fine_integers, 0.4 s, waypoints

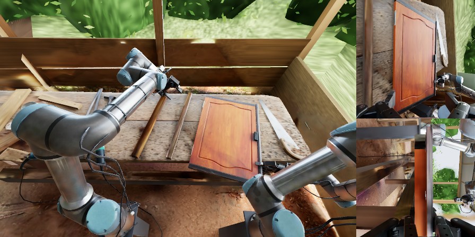R 335 -412 20, 21 97 -7, 2 7 100, 28. L 595 109 333, -16 -72 -68, -15 -66 73, 87. Camera -61 77 939, 62 2 -78, 5 -100 2
33508,-41209,2029,2479,21863,20418,2756,59533,10926,33311,23057,-2527,-1145,8686

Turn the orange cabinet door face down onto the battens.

33629,-40482,7834,2622,23357,18852,9,59512,10762,33463,22981,-2522,-1150,8734
